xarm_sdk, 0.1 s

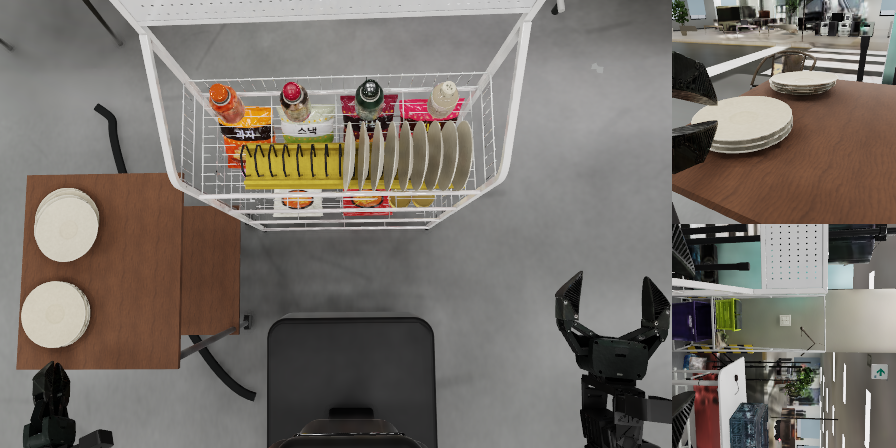R 319 -410 365, 100 -10 -1, -10 -100 0, 94. L 104 646 78, 85 30 -44, -40 -18 -90, 14. Camera 313 -10 1097, 10 3 -99, -1 -100 -4
right.set_servo_cartesian([318.7, -409.7, 364.9, 162.7, -89.7, 11.7])
right.set_gripper_position(850)
left.set_servo_cartesian([104.1, 646.4, 78.0, -116.2, -1.9, -69.7])
left.set_gripper_position(129)

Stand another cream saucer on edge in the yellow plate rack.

right.set_servo_cartesian([318.8, -409.4, 364.7, 165.3, -89.6, 9.1])
left.set_servo_cartesian([106.7, 647.4, 68.9, -118.2, -1.7, -69.8])
left.set_gripper_position(132)
